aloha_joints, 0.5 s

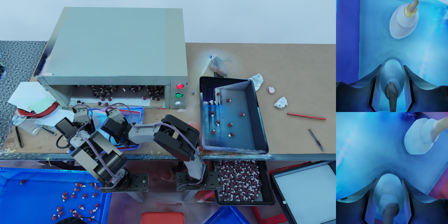R joints 65 109 63 -8 23 26, 234 199 31, 59 32 -74, 50 -86 2, 38. L joints 50 79 33 -8 27 31, 234 353 40, 68 9 -73, 17 -99 3, 32. Camera -159 -4 926, 50 -3 -87, -3 -100 2
[0.869, 1.381, 0.567, -0.147, 0.476, 0.540, 0.37, 1.127, 1.904, 1.100, -0.134, 0.405, 0.458, 0.44]

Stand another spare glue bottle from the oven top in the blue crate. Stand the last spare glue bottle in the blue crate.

[0.865, 1.384, 0.533, -0.093, 0.484, 0.551, 0.00, 1.135, 1.908, 1.087, -0.097, 0.435, 0.481, 0.00]
